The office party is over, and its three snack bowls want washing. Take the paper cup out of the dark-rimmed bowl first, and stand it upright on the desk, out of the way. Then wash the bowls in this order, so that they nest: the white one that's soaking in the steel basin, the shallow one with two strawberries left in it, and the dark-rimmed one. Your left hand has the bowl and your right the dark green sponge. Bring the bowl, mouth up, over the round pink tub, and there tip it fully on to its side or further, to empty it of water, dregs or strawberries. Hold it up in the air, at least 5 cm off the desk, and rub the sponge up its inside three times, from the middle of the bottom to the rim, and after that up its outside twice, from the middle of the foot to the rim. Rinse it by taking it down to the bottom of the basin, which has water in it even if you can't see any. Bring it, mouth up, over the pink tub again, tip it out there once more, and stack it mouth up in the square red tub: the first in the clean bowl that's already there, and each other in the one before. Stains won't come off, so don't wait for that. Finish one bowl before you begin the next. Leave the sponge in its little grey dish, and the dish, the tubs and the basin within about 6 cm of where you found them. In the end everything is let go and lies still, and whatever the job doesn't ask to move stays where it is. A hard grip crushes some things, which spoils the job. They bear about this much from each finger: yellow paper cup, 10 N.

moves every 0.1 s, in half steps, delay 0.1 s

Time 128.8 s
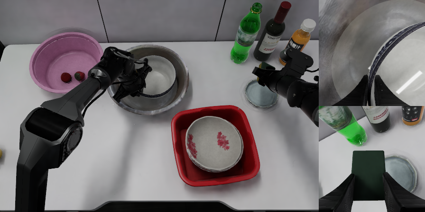C563 R578681362497573568592530473034 L480701361511598518570479568008

R527596506504452447490 L481362485511500497493
R527598506503452454490 L470360488511498497493
R519594504502460469490 L429396496505488498493
R510588499501468482490 L392430503501480503493
R503568495499482493490 L358466507495472504493
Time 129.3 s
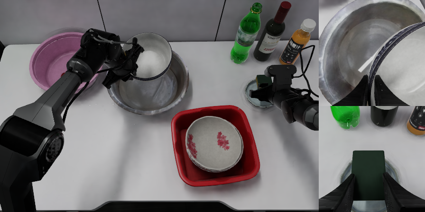C563 R583699365499572569600499503034 L474677363515595529566469569008

R500550496499492497490 L342488507491468504493
R498530495 L336498506491466504493
R501520494 L339500505491466504493
R499514493500498500524 L345498506494468503493
R499512493499498502524 L348496508496470502493
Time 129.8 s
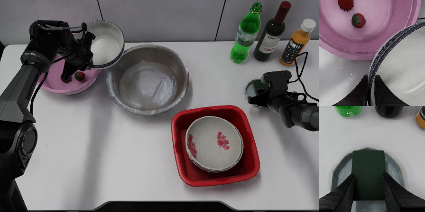C563 R583705365497572569600496508036 L442674369506595531546470584008

R500512491499500502518 L359498514502478504493
R501514489 L373500518509484505493
R501502482 L405504522522504515493
R503488474 L432504526533522523493
R506456462501500498500 L455504527541534533493
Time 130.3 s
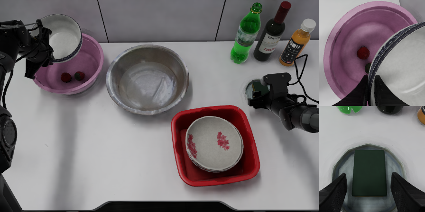C563 R583706363496572569600497509057 L414675374497592540533463587008

R508428454505502498500 L467498530545542542493
R509408452509502496500 L471492532547542547493
R509398452511504497500 L470488533547540552493
R507414463509504496500 L468486532546536553493
R507434472508504498500 L468482532546534556493
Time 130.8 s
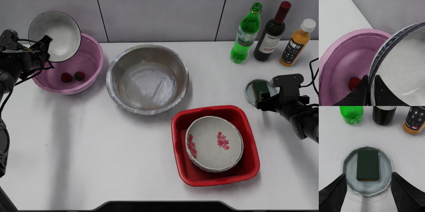C563 R584690355498568573600495507057 L407679381489573568564453561008

R505466482 L472478530544530560493
R501486489 L474476529546528561493
R502496492 L479468525545524562493
R503498495 L482462520545518558493
R503498495 L487442515546516561493
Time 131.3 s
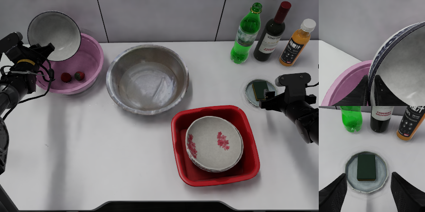C563 R584684353499565576600495506057 L401676388483541590590469531008

R502498497 L490426513547512559493
R502498497 L493416508550508558493
L496412502550506558493
L501418494548502557493
L504426489546500553493
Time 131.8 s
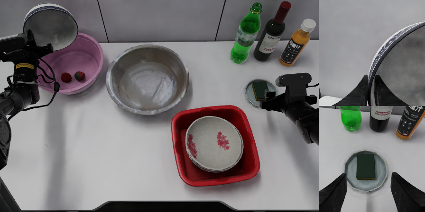C563 R585684352499566575600494506057 L398662392481501598598500519008

L507446488535498543493
L507460488526498531493
L503478490515498518493
L503490495507500508493
L502496497
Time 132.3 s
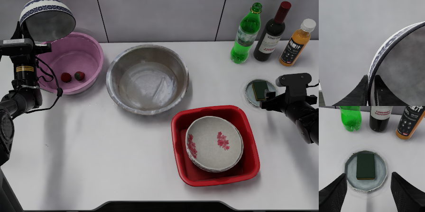C563 R585684352499566575600494506057 L399653392483476596596519521008

L502498497
L502496497
L504496498
L502496497
L502496497
L501496498
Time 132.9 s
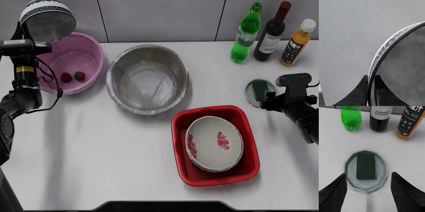C563 R585684352499566575600494506057 L399653392484476596596520521008

L501494498
L501494498
L500496500
hold
hold
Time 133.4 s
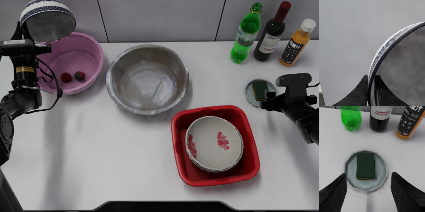C563 R585684352499566575600494506057 L399653391484476596596520521008

hold
L512504495496502495493
L522506489490506490493
L550520477478512478493
L574532471466518467493
L602544461456522459493
L612552456452524455493
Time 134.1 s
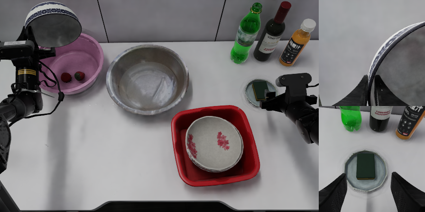C563 R585684352499566575600494506057 L406654386487488599598512514008

L620556446449522453493
L621556440447522452493
L628556432445520455493
L632554425444518457493
L638554419442518460493
